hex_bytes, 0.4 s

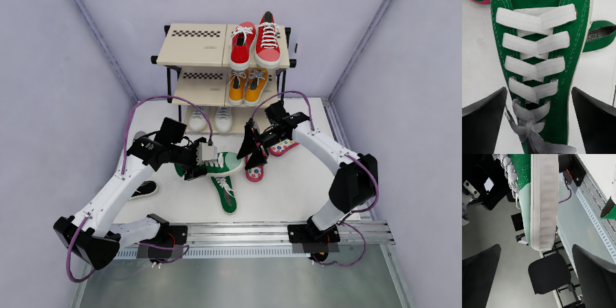R 36 602 322, -89 33 -31, 34 94 1, 87. L -111 640 325, 67 72 17, 7 17 -98, 77. Camera 849, -1 86 50, 100 1 0

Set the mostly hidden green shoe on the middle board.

7F38028D67E67CB7FA0167EF80C80C7F57F87F895B
